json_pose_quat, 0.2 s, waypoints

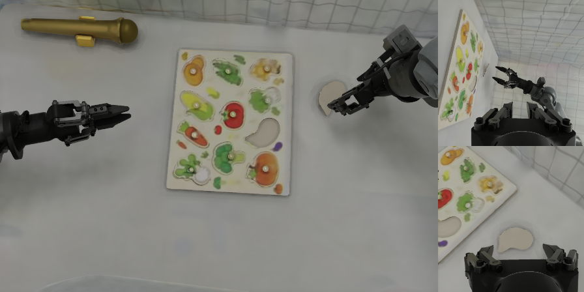R 574 -228 49, 20 34 -92, 76 -64 -7, 86. L 435 163 178, 31 -95 -4, 14 1 99, 25. Camera 105 -37 1086, 31 4 -95, 12 -99 0
{"right": {"position": [0.574, -0.228, 0.049], "rotation": [0.116, -0.890, -0.407, -0.168], "gripper": 0.086}, "left": {"position": [0.435, 0.163, 0.178], "rotation": [0.690, 0.702, 0.162, 0.064], "gripper": 0.025}}

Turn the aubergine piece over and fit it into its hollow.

{"right": {"position": [0.574, -0.225, 0.050], "rotation": [0.118, -0.889, -0.409, -0.169]}, "left": {"gripper": 0.024}}
